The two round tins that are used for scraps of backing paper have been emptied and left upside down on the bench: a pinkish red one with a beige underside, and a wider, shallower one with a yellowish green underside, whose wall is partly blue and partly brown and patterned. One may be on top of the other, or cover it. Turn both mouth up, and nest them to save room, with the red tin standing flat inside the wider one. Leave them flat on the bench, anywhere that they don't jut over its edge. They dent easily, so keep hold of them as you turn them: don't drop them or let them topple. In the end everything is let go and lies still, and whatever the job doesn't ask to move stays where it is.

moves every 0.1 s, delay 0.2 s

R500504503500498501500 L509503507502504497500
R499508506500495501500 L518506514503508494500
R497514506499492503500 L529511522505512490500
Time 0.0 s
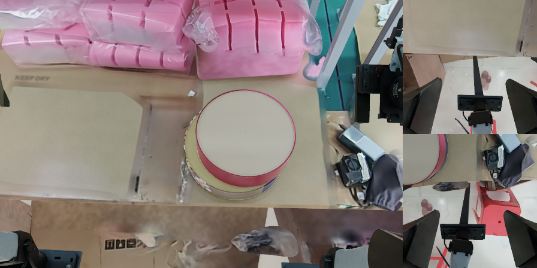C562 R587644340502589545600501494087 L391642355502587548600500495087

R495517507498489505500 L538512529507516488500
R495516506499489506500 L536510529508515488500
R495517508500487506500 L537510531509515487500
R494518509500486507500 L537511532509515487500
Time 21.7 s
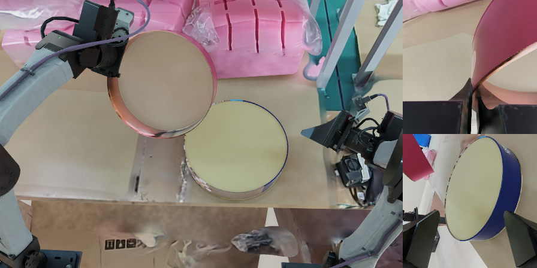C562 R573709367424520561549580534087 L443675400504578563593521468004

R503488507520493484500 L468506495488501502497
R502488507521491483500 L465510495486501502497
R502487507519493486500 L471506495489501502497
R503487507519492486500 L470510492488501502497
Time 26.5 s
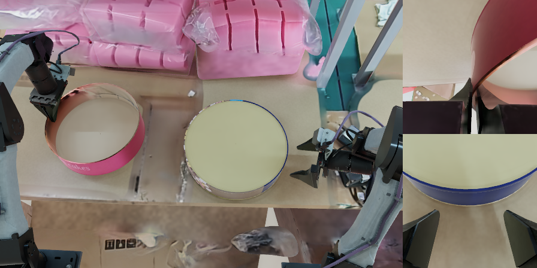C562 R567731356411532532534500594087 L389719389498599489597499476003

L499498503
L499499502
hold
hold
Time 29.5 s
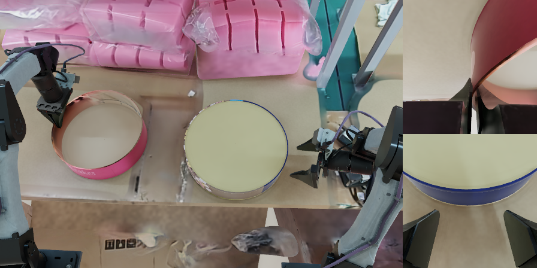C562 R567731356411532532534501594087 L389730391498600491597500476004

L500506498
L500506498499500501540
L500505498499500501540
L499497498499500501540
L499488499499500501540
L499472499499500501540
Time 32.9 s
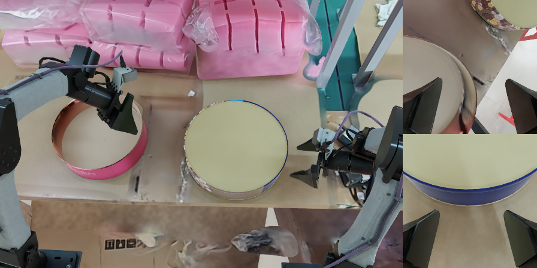C562 R567731356411532532534500594087 L454707375572570501547452426086

L545465496517512477500
L547466495519513476500
L539466497517511479500
L541469496518513478500
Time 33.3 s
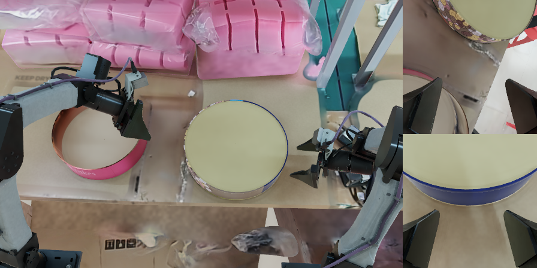C562 R567731356411532532534500594087 L464707371580560498534451420086

L542470497520514476500
L543479494522517476500
L544486492524519477500
L540499498528517482500
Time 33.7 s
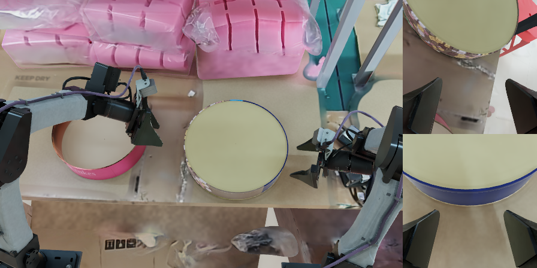C562 R567731356411532532534500594087 L474707367588547494518455412086

L534515502531515486500
L523510505525510490500
L515513513526506492500
L510513519526503493500
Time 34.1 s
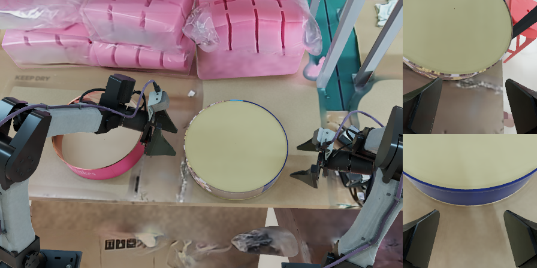C562 R567731356411532532534501594087 L484714363591538487498471404086

L507518521527502494500
L506515519522501496500
L504509519518500497500
L503503520515499497500
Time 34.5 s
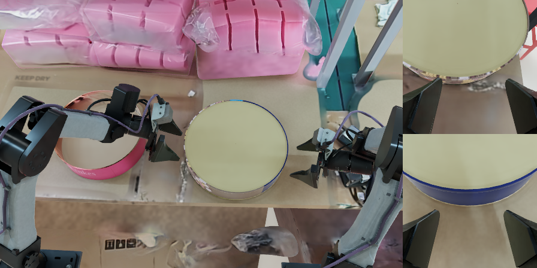C562 R567731356411532532534501594087 L485722365592538490495485401086

L501502519513499497500
L501503517511499497500
L501502516509499497500
L500500516509499497500
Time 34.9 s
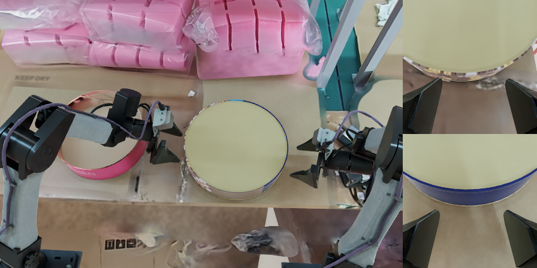C562 R567730356411532532534500594087 L485726366592539492495490401086

L500498517509499497500
L500497518509499497500
L500497519509499498500
L501495518509499497500
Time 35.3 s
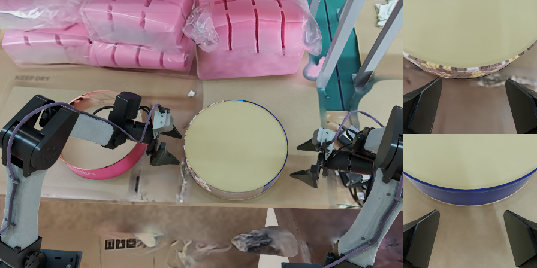C562 R567730356411532532534500594087 L484729366592539492496490401086

L503491518510499497500
L504489518510499497500
L504488518510499497500
L504488517509499496500
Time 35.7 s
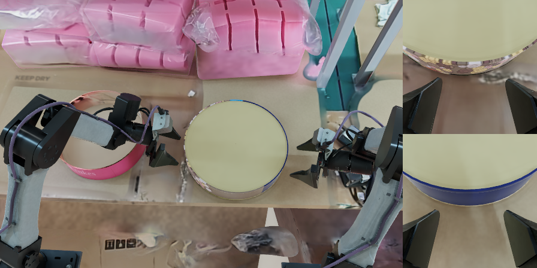C562 R567730356411532532534500594087 L483731367591540493496490401086

L504488517509499496500
L504488516508499497500
L503490512506500498500
L503493508504500498500
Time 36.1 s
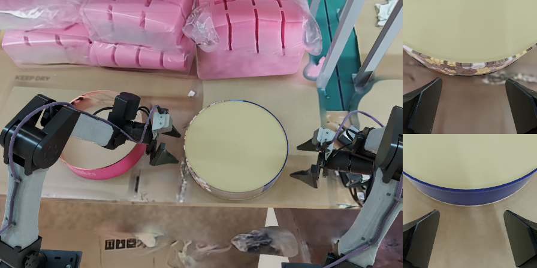C562 R567730356411532532534501594087 L483730369592539495497495400086

L502495504
L501498501
hold
hold
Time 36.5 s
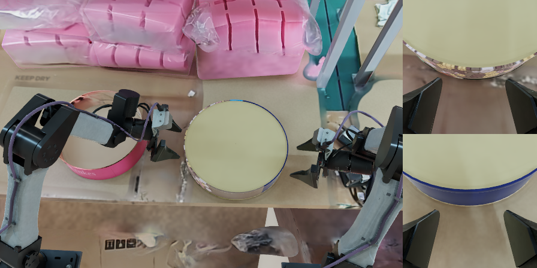C562 R567730356411532532534501594087 L484729371593537497497499400086

hold
R486502503501500501500 L508505497
R473503505501500503500 L515510494
R471501504502500503500 L519508492499502499500
R479495507503500503500 L520504490499503499500
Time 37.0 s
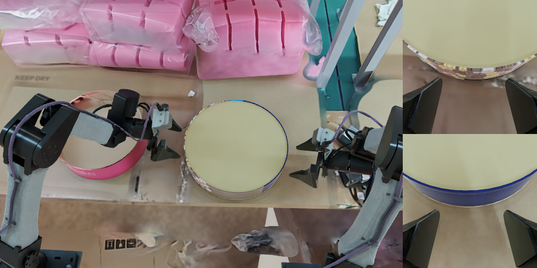C562 R564732355410531531533503594087 L485729372593537498497500400086

R491488512506501503500 L520496488500505497500
R491484510506500504500 L521490488501506496500
R487482505506498506500 L524487486502508494500
R484481501505497507500 L526484485503509493500
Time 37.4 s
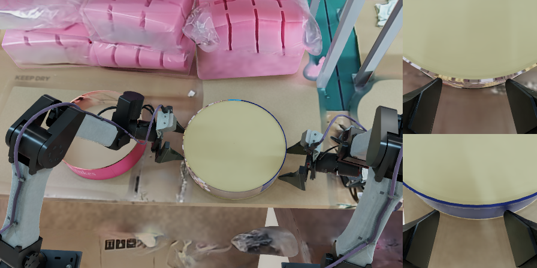C562 R559733355409530531534505594087 L487730370593537496496500400086

R483476500506497508500 L523477487503509490500
R483471500506497509500 L522471488503510488500
R480464499506497510500 L520465488503511485500
R477459497505497512500 L518459486503512482500
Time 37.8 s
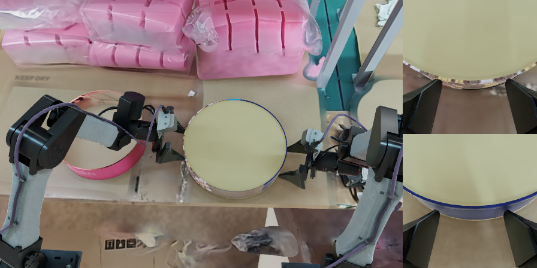C562 R559733356410529531534504594087 L488730370593536496496499400086

R474452496505497514500 L515454485502513480500
R470448496504496516500 L513451484500513480500
R467441496503495517500 L509448483498513481500
R464435497502493518500 L506444483497513482500
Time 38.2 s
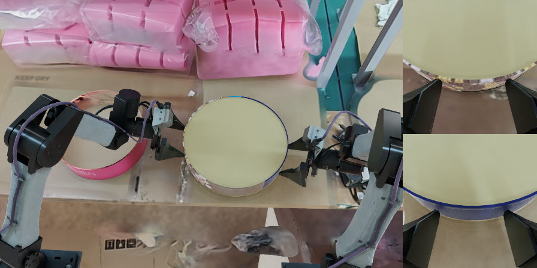C562 R559728356410528534536505593087 L488725371596528494495497400086

R461433495499492518500 L502444482494512485500
R459434493496491519500 L500442481491511487500
R457438490491491519500 L499441480488511489500
R457440489487491519500 L498439480486510491500
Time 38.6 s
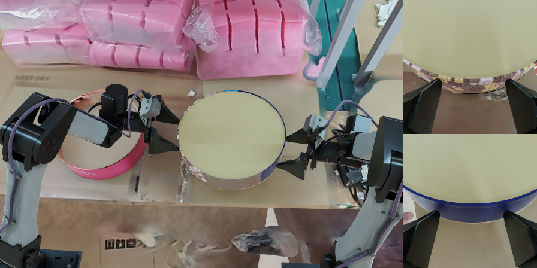C562 R555714358409524534537511592087 L483717373599515492494486401086

R457442488484490519500 L498440480484510493500
R457443488482490519500 L498443479481509495500
R458445489481490518500 L499447479479508497500
R459443492481490518500 L501450479478507498500
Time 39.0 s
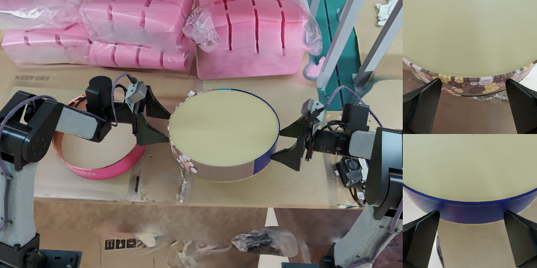C562 R549706358408522533538528588087 L478707374599508491494470405087

R462442495482491517500 L503452480476506499500
R465441499483492516500 L506453482476505500500
R469441502485493515500 L508455483475505500500
R471442505486493515500 L510456485474504501500
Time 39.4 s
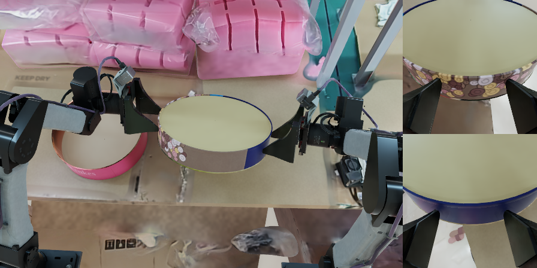C562 R543699357407520530536556574087 L472697375600505492496448415087

R474444507487494514500 L513458486473504501500
R476446508488495514500 L515459486472504502500
R480450510488496514500 L519462485471504502500
R482455511488496513500 L521465484470503503500
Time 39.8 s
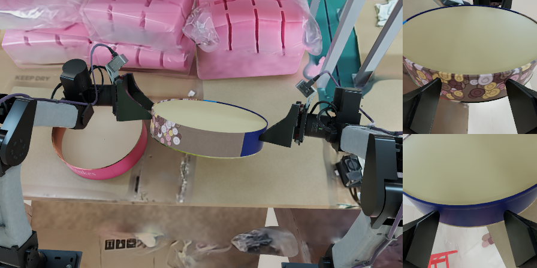C562 R540691361406518531532580551087 L469689378600504497501427431087

R485461513489497513500 L525470483469502503500
R488467515489497513500 L528474482468502504500
R492476515488497512500 L533479481468501504500
R495479516489497512500 L537482478468501504500
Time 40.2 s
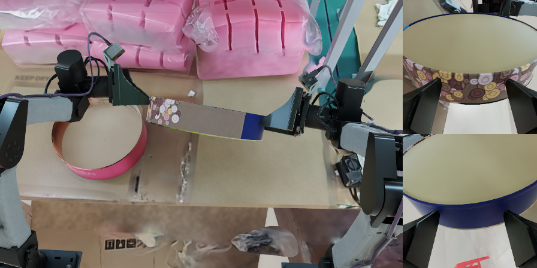C562 R540686364407514534524593528087 L468683382600506505508413451087

R498484517491498511500 L541486474470502505500
R500489517492499510500 L544487473472502505500
R501497516494498509500 L546492471475503505500
R500502516496498508500 L546495469477503505500
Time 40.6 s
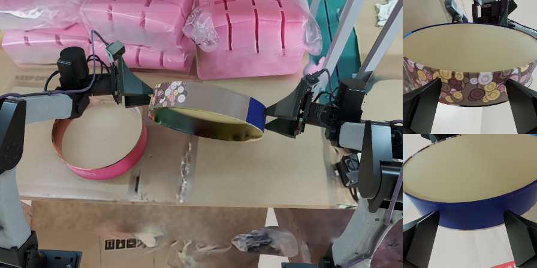C562 R543689369407511536514599504087 L470684385598513514516404475087

R500507515500498506500 L545497468481505504500
R499509514503498505500 L543497467484507502500
R494500510507497503500 L540492467488510500500
R493499509509497501500 L538494467490511499500
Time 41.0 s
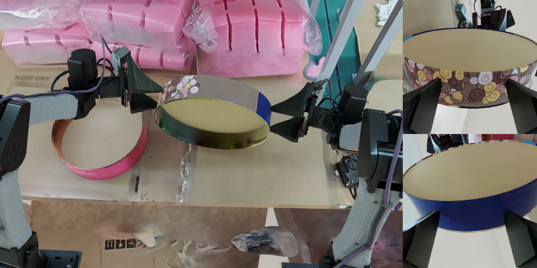C562 R547696373408509538506599490087 L474688386596522520524403491087

R493496508510497500500 L536497467492512499500
R493499508510497500500 L535500466492512499500
R493500507509498500500 L534502466491512499500
R493499505509498500500 L533504467492512498500
